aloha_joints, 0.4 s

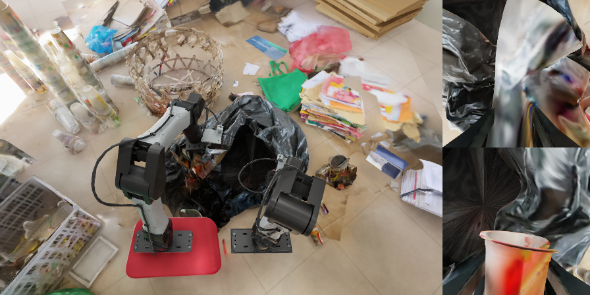R joints -27 87 18 7 -9 -13, 247 -266 213, 49 -7 -87, -20 -98 -3, 46. L joints -16 104 81 -64 11 76, 323 40 341, 0 -20 -98, -100 5 -2, 36. Camera -110 -32 1089, 51 0 -86, -1 -100 0
[-0.286, 1.814, 1.412, -1.109, 0.191, 1.323, 0.36, -0.472, 1.514, 0.315, 0.125, -0.161, -0.225, 0.47]

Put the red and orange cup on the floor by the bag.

[-0.431, 1.899, 1.462, -1.018, 0.189, 1.214, 0.29, -0.651, 1.515, 0.353, 0.114, -0.140, -0.223, 0.42]
